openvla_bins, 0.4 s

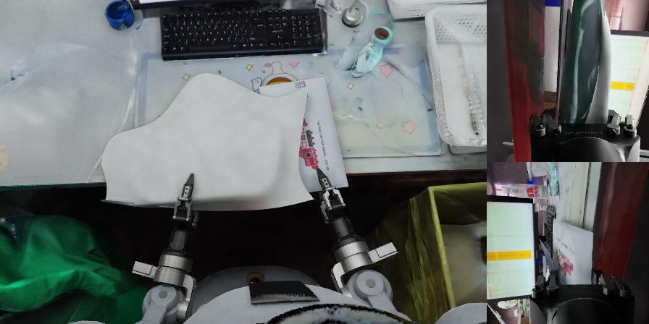R 185 37 1010, -26 -81 52, 8 52 85, 50. L -119 48 998, 17 -92 35, -8 -37 -93, 74. Camera 1003, 0 -30 -95

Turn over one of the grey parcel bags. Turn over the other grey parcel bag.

127 128 127 128 128 128 123 128 130 129 128 128 129 46
